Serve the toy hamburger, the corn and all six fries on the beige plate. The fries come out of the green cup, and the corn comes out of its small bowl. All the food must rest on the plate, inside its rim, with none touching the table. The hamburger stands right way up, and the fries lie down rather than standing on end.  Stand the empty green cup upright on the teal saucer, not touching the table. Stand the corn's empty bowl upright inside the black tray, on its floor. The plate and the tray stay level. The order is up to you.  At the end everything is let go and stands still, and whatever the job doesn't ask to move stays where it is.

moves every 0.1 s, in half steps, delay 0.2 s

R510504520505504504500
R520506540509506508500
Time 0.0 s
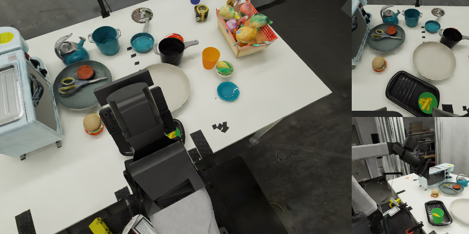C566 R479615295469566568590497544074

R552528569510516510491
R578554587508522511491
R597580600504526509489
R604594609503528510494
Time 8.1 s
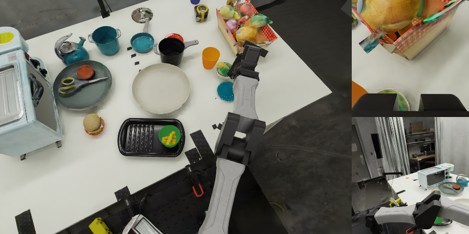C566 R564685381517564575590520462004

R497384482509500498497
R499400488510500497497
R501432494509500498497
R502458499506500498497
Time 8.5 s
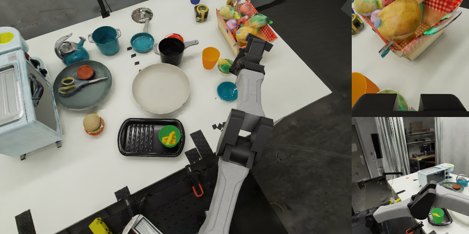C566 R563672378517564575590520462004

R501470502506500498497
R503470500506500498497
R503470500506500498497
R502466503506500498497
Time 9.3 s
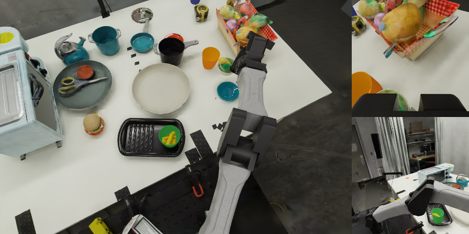C566 R563670377517564575590520462004

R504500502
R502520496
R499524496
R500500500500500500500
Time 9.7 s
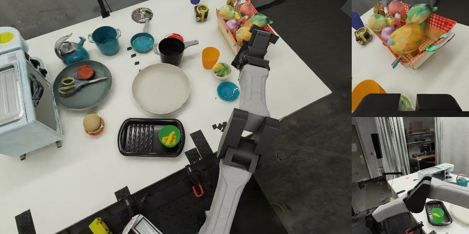C566 R564664379518560578591521463000

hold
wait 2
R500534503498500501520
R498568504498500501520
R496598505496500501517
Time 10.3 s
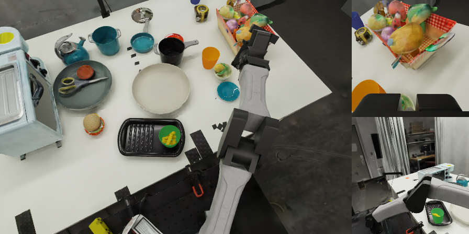C566 R564664379518560578591521463003

R494628499492500503500
R491632502490500503500
R487626502491500504500
R485608504492500503500
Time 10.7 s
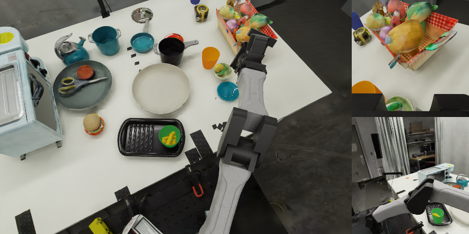C566 R564672380519558579591521463020

R483586508
R484550509
R489526508
R492518506
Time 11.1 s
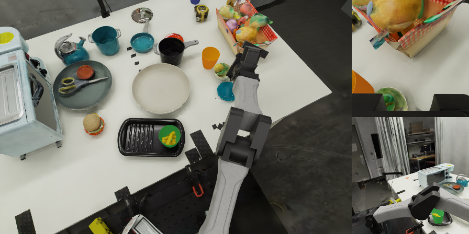C566 R563684380518562577591521463020

R495520504
R496522501
R496522501
R496522501
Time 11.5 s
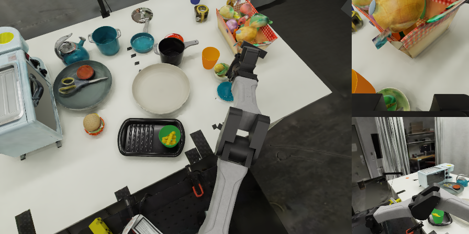C566 R562683380518561578591521463020

R496522501
R496522501
R496522501
R494520499
R496512498
hold
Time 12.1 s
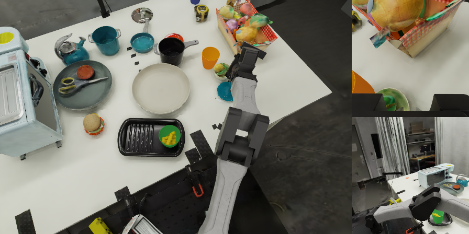C566 R562686380518561577590521463020

R501496502
R501496502
R501496502
hold
hold
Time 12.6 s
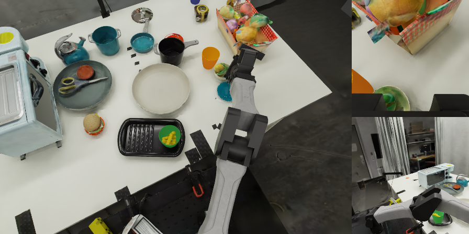C566 R562686381518561577590521463020

hold
R500498500500500500493
R502500499500500500493
R502500499500500500493
hold
R500502500500500500491
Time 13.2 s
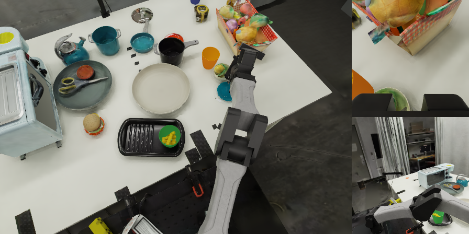C566 R562686381518561577590521463010

hold
hold
hold
R499490496497500500497
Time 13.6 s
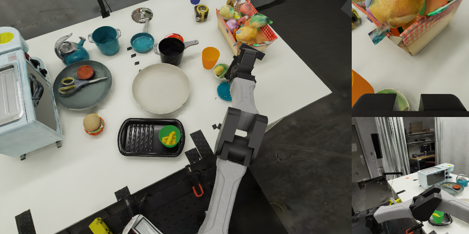C566 R562686381518561577590521463004

R500476493496500501497
R498446487
R496414481
R492396473
R493378470502500499497
R495382476506500498498
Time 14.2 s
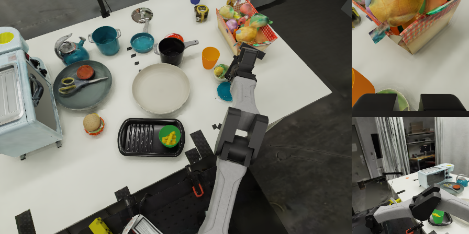C566 R561682378517564575590521462003

R497400482506500498498
R498434487
R498462487
R498478487
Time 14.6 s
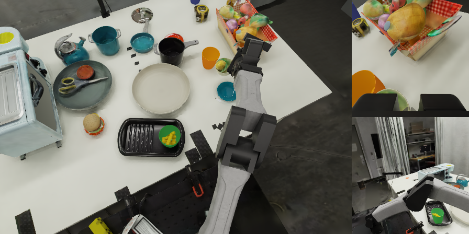C566 R561670377518561577590521463003

R498476487
R499474488
R499474488
R498472491
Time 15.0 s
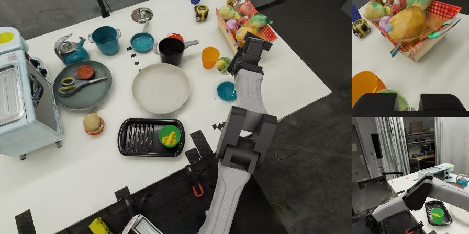C566 R560671377518562577590521462003

R500470497
R501474502
R503486500
hold
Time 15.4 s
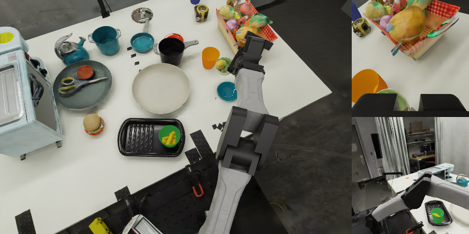C566 R560667376518562576590521462003

R502510499
R499512498
R500510500
R500510500
R500510500
R500510500
R500508500
R500508500
R500508500
R500508500
R500508500
R500508500
R500508500
R498508501
R482498496502492493498
R466490491502484486498
R422478473500470477498
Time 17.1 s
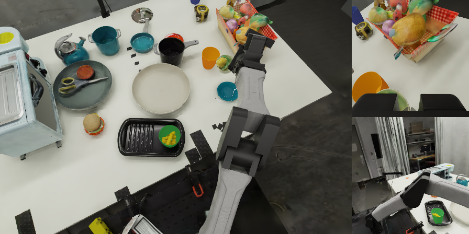C566 R560667376518561577590521463003

R384438472502456469498
R349402486508442461498
R332384503513434458498
R329400516512430456498
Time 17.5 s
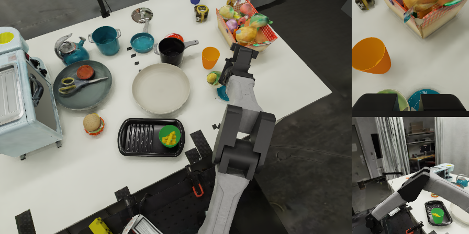C566 R545675365510570570597510477003

R334434515504430455498
R347466532500434453498
R361480552497440452498
R390494563506458441498
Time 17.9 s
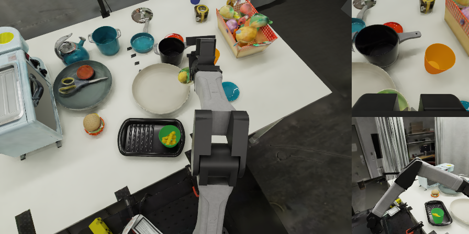C566 R515664369494568573598491516003

R413522550509474428498
R442550513506490421498
R461554502509500418498
R479532496513504420498
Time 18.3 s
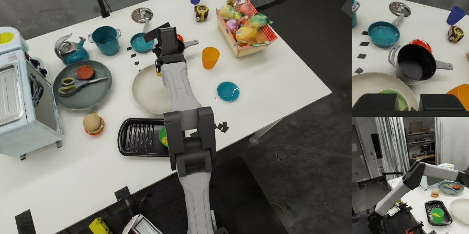C566 R494663379497564577586462534003

R490508497515506424498
R494492502519506428498
R492488503518506431498
R490484503518506437498
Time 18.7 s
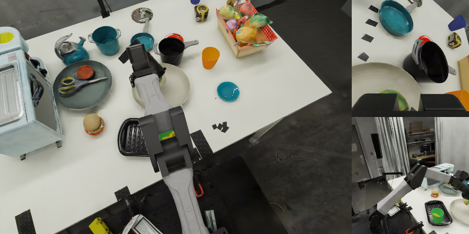C566 R487668377518559579566433534003

R486482501514504439498
R482476503515504444498
R482466506519504448498
R480460507521504452498
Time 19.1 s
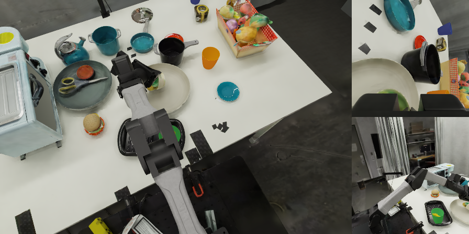C566 R484669376533548581542415532003

R482458506520504453498
R482460506519504456498
R481460504518504457498
R484460502518502457498
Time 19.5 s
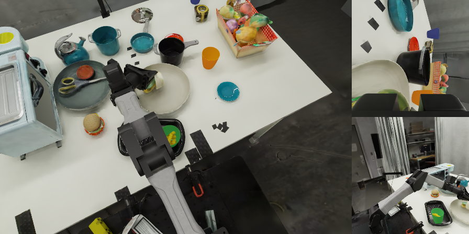C566 R480666376542534584521406527003

R486458501516502455498
R490456500515502456498
R493458498513502460498
R495468496509502468498
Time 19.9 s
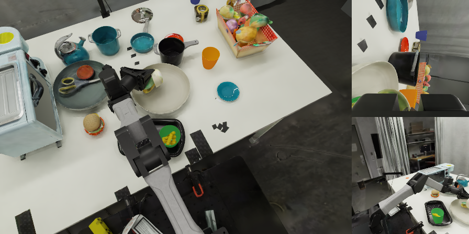C566 R478663376547519586500402522003

R495478496506502478498
R493484498505502486498
R492492496503502490498
R490496497504502495498
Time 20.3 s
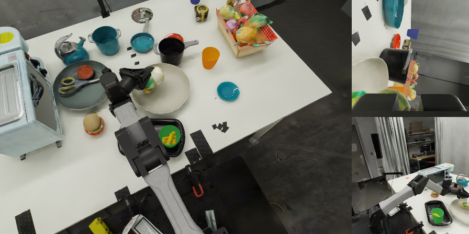C566 R478660376549511587488403520003

R490494497
R492494499
R492494499
R492494499
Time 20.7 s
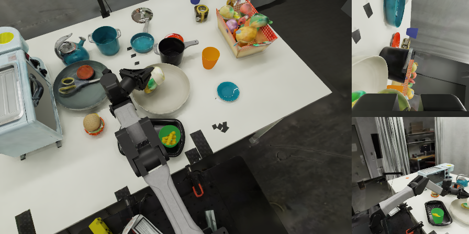C566 R477660376549510586486403520003

R494498499
hold
hold
hold
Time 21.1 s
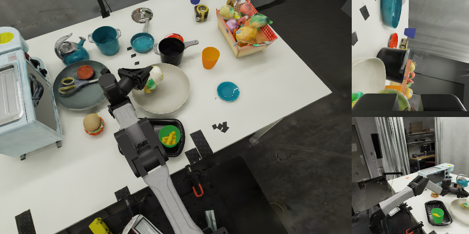C566 R476659376549509586486403518003

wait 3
R516504505493498510498
R532508509484496522498
R550496503482500543498
R563466498484504562498
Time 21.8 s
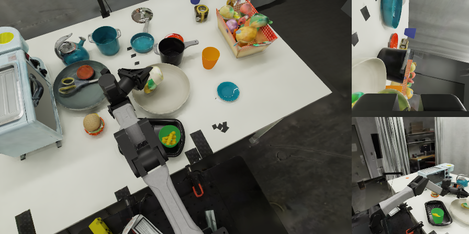C566 R476662376549512586488403520003

R544430469502514579498
R514412442517522590498
R486430408526530591498
R465460386527534590498
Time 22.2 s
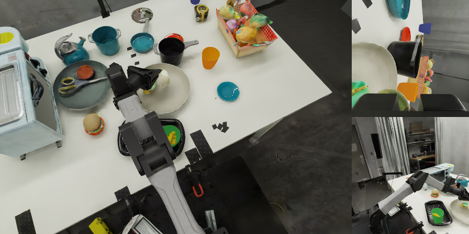C566 R488658373550529582518404524003

R458496374523534588498
R463512370520538587498
R471514372520540590498
R474506375522542593498
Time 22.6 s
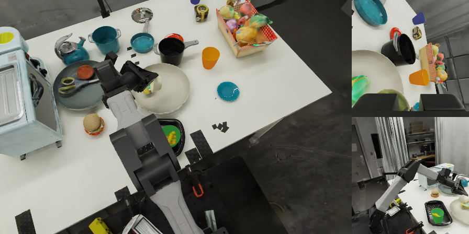C566 R482655356547539579558419506003

R469502378528542597498
R461502382530542600498
R452510386532542603498
R448516391531542604498
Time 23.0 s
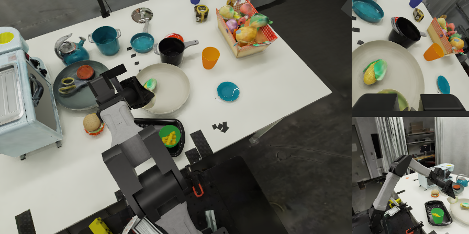C566 R480659337545549575584449483003

R450526393531540604498
R448528397531540604498
R452538409530534593498
R454544425527528582498
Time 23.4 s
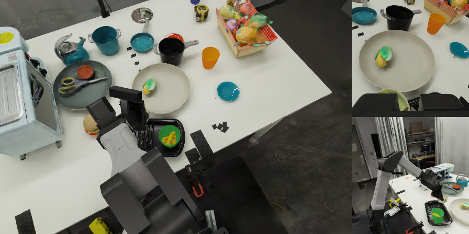C566 R475667317537557573592490462003

R465558454518518557498
R478568474509510536498
R484556492506504521498
R493554488498502511498
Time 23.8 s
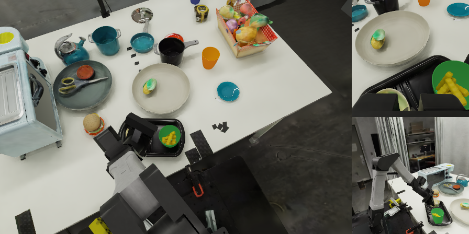C566 R472679306530560574587515453003

R496532485496500508498
R494512489499500508498
R494504492500500507498
R496500495502502506498
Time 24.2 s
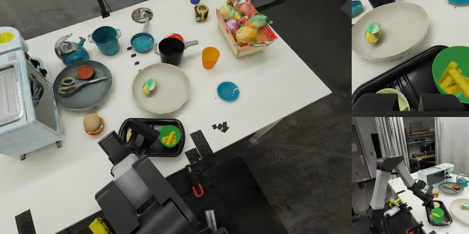C566 R472685306530560574586516452003

R497502492501502504514
R498502491501502504507
R498502491501502504516
R501502492
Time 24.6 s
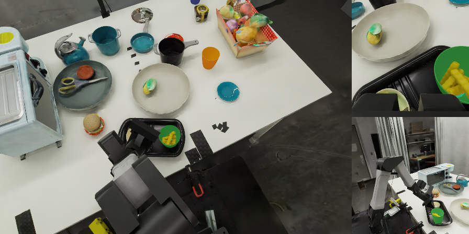C566 R471684306529560574586517452016

R501504492500502503508
R503504490
R503504490
R504504492
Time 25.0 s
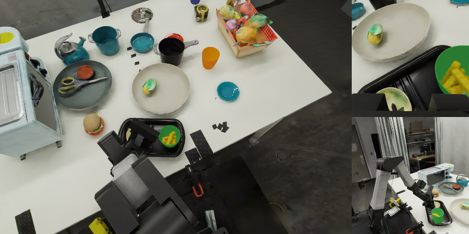C566 R471684306529560575586519452017

R502502493
R500498497
hold
hold
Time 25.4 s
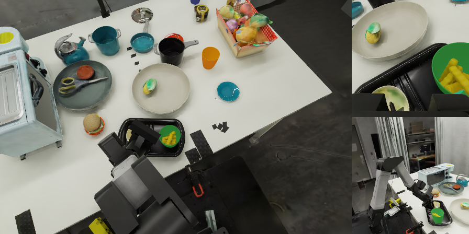C566 R471685305529560574585519451018

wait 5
R504480495497496500500
R508462487495494496500
R484440495498474494500
R456430505502454493500
R423448510503430488500
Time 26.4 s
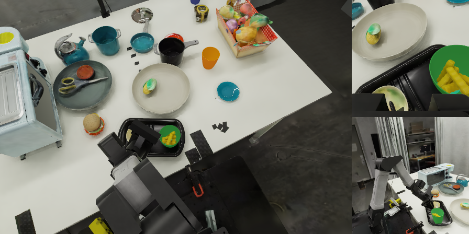C566 R471680305528560575586519453018

R401468514502412483500
R390484513503400480515
R388486514502396479515
R386488515503396480521
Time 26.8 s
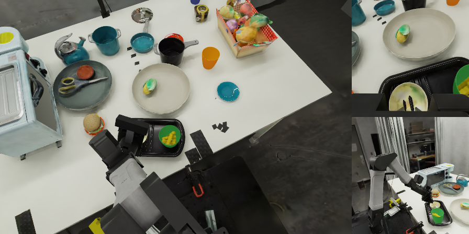C566 R461674306504559580598513485026

R382490516503396480512
R388492517504402482521
R397496512504408482511
R414498512504422485522
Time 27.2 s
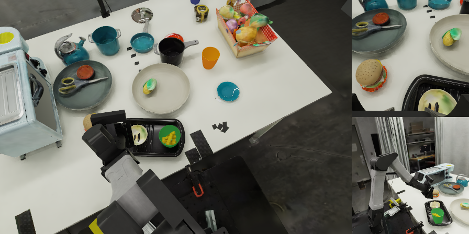C566 R445671310472561574595505531053

R432504509502434486512
R452508506502452489508
R468512507500466490500
R484518505498480491500
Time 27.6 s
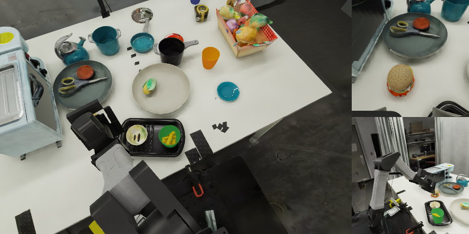C566 R432667313452559564580500560075

R494518505498488494500
R500520503496492495500
R502520503496494495500
R501518504496494495500
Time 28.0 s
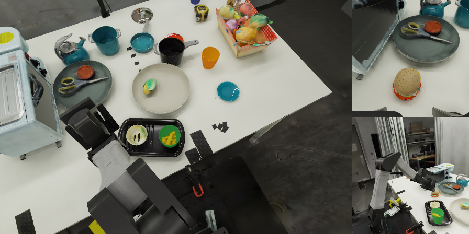C566 R430667314448560561576499565075

R501518504498496497500
R500514503
R501508502
R501502504
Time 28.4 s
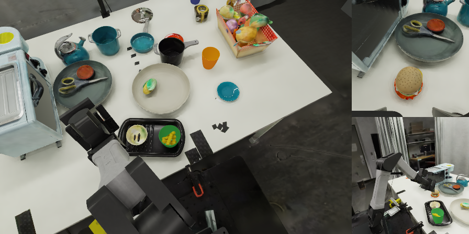C566 R429669313448561559574499567075

R501498504
R501498504
hold
hold
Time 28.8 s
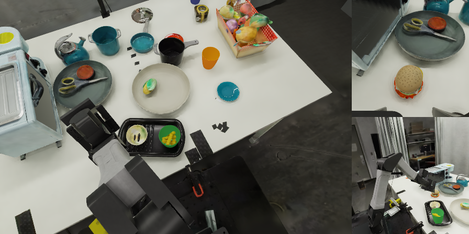C566 R429670313448562559574499567075

hold
R484504515
R470508527503500500500
R457522540
R456534538
R464540535
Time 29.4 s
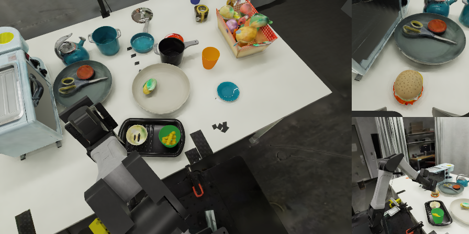C566 R425671318447560560574499567075

R472540529
R477534522
R477528520
R480524517
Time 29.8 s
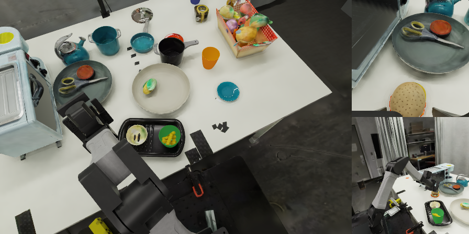C566 R420677324447561559574499567075

R484524515
R490516507
R496512501
R504510495
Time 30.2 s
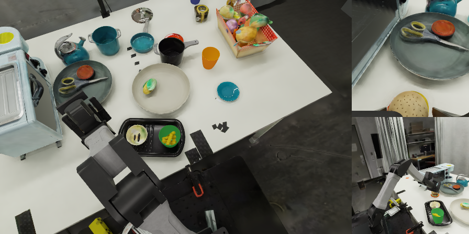C566 R417681328447560560574499567075

R508512494498500497500
R508512494
R508512494
R504512492498500497479
R504512492498500497479
R504512492498500497489
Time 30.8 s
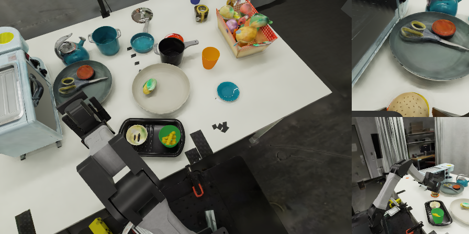C566 R417681328447560560574498567065

R505512494498500497491
R510492487494500495491
R516474481491500492491
R527440490491500492490
R538406501494500495490
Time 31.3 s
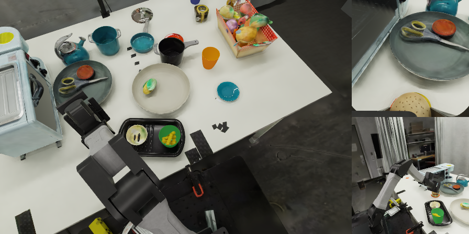C566 R417681327447561559574498568062

R532388516500500500490
R522374536510502510490
R505390534514500512490
R493416518513498510490
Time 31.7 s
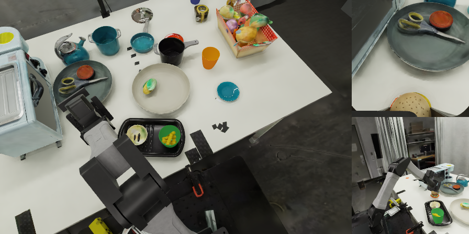C566 R424675327451567556574498567062

R489438508509496508490
R487448502508496507490
R485446504508498507490
R485446506508498507490
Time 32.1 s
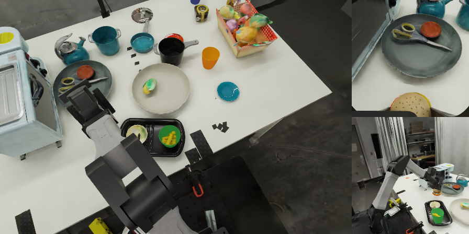C566 R425671329451566557575498566062

R485446506509498508490
R486452508509498508490
R488468504506498505490
R492490503
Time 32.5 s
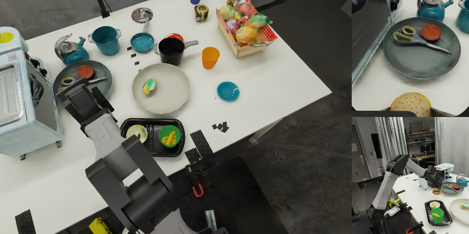C566 R424666330449563558574498567062

R497506500
R502512499
R503512500
R503512500
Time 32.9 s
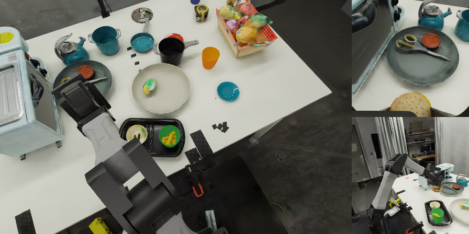C566 R423663330448561559574498567062

R503512500
R503512500
R503512500
R503512498
R503512498
R503514498
R503514498
